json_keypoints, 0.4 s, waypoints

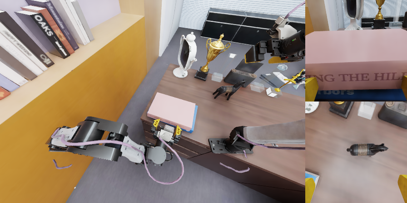R 275 -449 306, 49 -1 -87, -1 -100 1, 94. L 93 -86 46, 94 -34 0, -34 -94 -1, 94. Camera -107 -6 545, 57 0 -82, 2 -100 1
{"right": {"points": [216.5, -447.5, 410.9, 275.6, -392.1, 305.5, 274.7, -506.4, 306.9]}, "left": {"points": [-20.3, -45.2, 45.9, 73.2, -139.5, 45.5, 111.9, -32.6, 46.5]}}

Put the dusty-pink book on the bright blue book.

{"right": {"points": [216.5, -447.4, 411.0, 275.5, -392.0, 305.6, 274.7, -506.4, 307.1]}, "left": {"points": [-9.4, -50.6, 52.9, 82.6, -146.5, 52.6, 123.0, -39.5, 53.5]}}
